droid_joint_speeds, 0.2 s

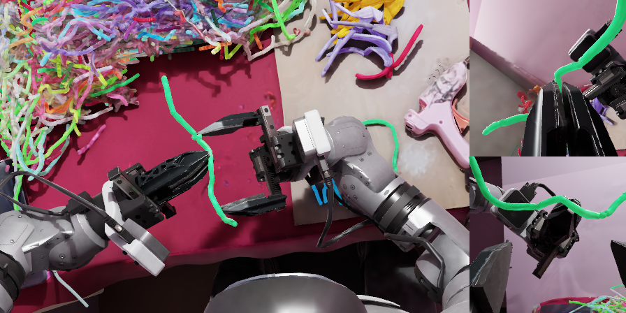R joints -29 -7 39 20 54 -24 71, 196 83 205, -13 80 59, 98 21 -6, 78. L joints -89 100 -122 -15 3 -63 40, 204 92 236, 37 -92 13, -56 -34 -76, 3. Camera 130 -20 940, 11 11 -99, -10 -99 -12

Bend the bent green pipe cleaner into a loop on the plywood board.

[0.01, 0.01, 0.00, 0.00, 0.01, 0.00, 0.00, 0.00, 0.04, -0.10, 0.00, -0.11, 0.04, 0.20, 0.09, 1.00]
